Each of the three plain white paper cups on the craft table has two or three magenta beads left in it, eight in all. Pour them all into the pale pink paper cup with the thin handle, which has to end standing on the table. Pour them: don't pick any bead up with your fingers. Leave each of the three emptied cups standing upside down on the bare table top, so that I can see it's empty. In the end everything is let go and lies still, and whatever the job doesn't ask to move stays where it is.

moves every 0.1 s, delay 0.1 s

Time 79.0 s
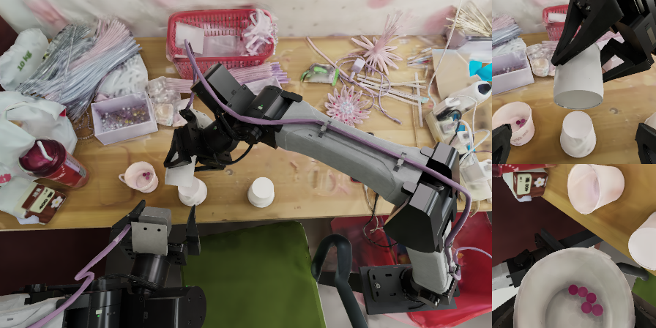C569 R470635302427563472562577514055 L468629281508532595600503491089

R499494499
R500497500
R501498500
R501498500
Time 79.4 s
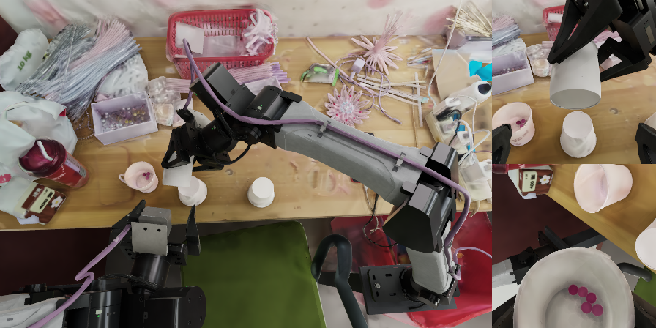C569 R469634302426561472560579515055 L468629281508532595600503491089

R502498500
R502499500
R502499500
R502499500
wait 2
R501498500
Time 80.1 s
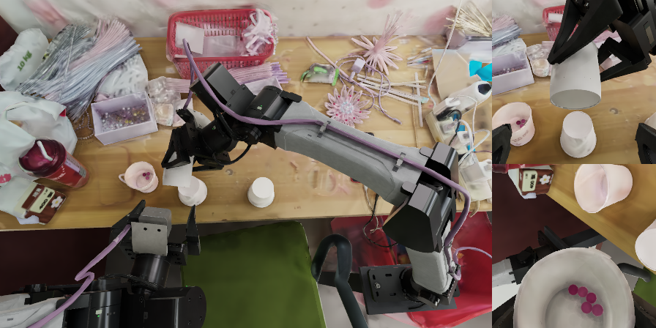C569 R469634302426561472560579515055 L468629281508532595600503491089

R501497500
R501497500
R501497500
R500498500
hold
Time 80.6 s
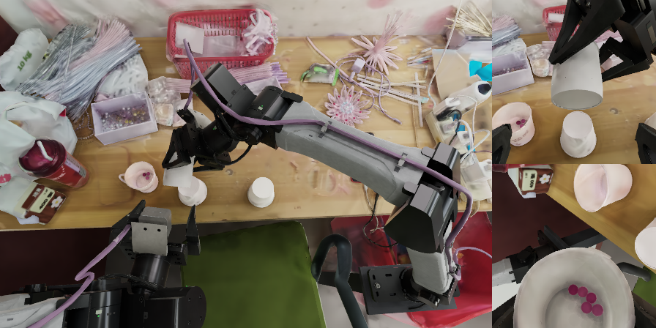C569 R470634301426561472560579515055 L468629281508532595600503491089

hold
hold
L507503509500501498500
L514505519500503497500
L514507525500503497500
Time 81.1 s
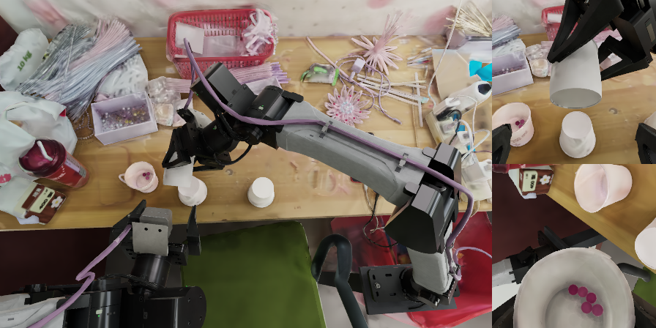C569 R470633302426562472560579515055 L468629282508531595599503490089

L512507528499502498500
L512503518499503498500
L511504516499503498500
L509507515499503499500
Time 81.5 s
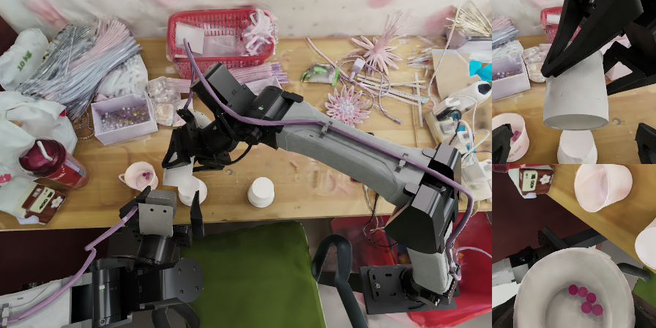C569 R470633301426562472560579516055 L469631289508531595600502491089

L507508513
L507508512
L508507511
L506508512499501500500
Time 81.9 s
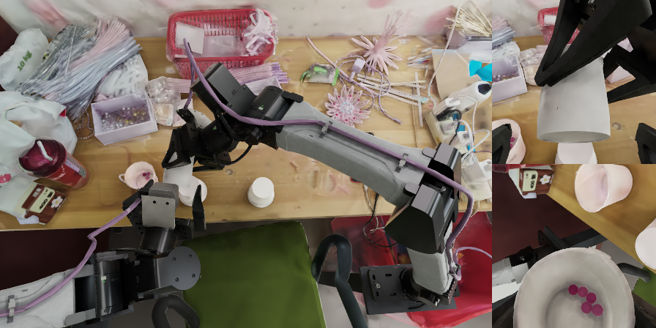C569 R469633301426562472560579516055 L469632293509531595599502490089

L505508509
L505508508
L504508509
L503508509498500500500
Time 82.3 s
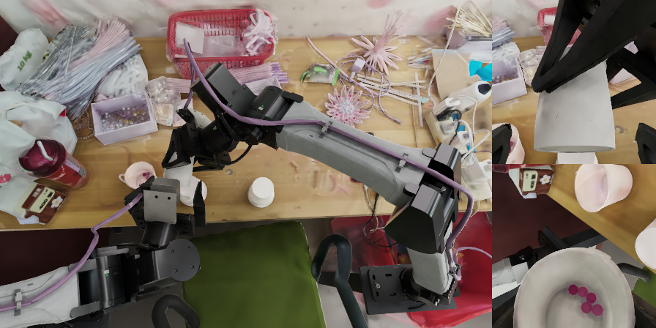C569 R469633301426562472560579516055 L469633295508531595600502490089

L504508508
L505508506
L505506505499501500481
L505504505499501500481
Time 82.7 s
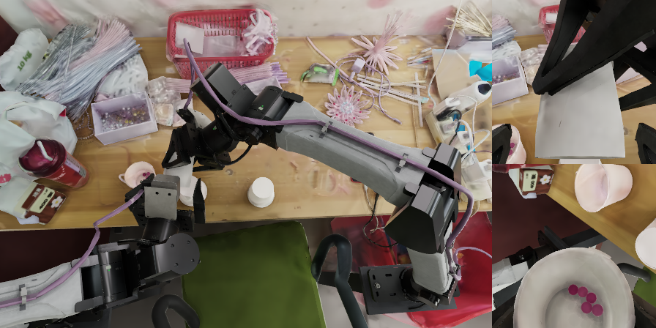C569 R469633301426562472560579516055 L469634296507531595600503491086

L505504504499501500489
L505505504
L505504504
L505504504
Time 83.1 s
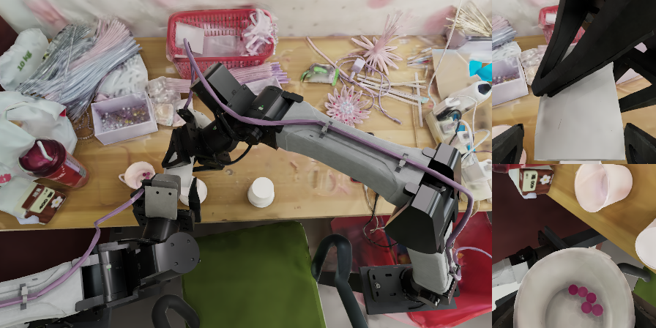C569 R469633301426562472560579515055 L469634297507531595600504491071

L504503503499501499480
L504500502500501498480
L503499501500500498489
L502499501
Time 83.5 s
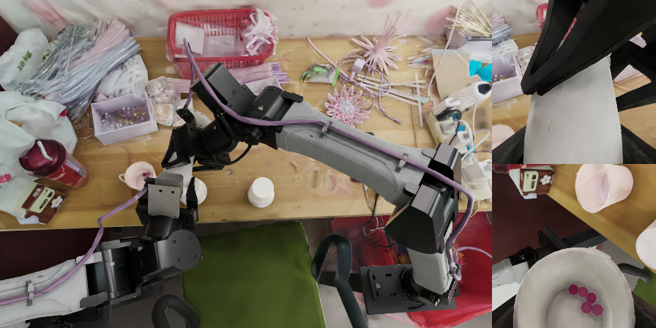C569 R469633301426561472560579515055 L470635297508532594599504490055

L501499501
L501499500
L501498500500500499506
hold
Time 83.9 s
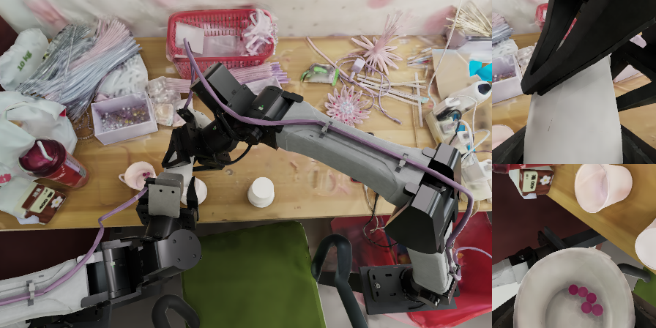C569 R469633302426562472560579516055 L470635297508532594599504490055

hold
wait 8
R501495499500500500534
R502490498501499501534
R511482496501498502522
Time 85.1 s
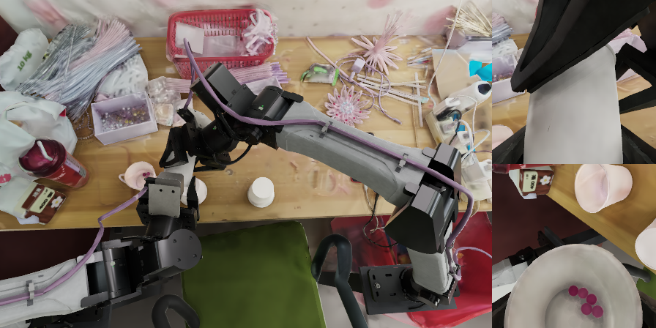C569 R469633302426562472560579515077 L470635297508532594599503490056

R520474494501498502500 L498503500
R532467494502498503500 L495504499
R540462494503498503500 L494504499499498501500
R540466498503499503500 L492505498
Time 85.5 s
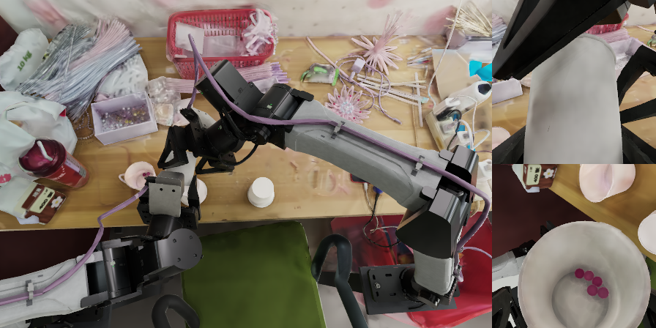C569 R474628299426561471559579516088 L471634298509532594600502490056

R542476496502499502500 L485508497498496501500
R544488489 L477511495497494502500
R546495483500498498500 L472513494496493502500
R546494481 L461517491495491503500
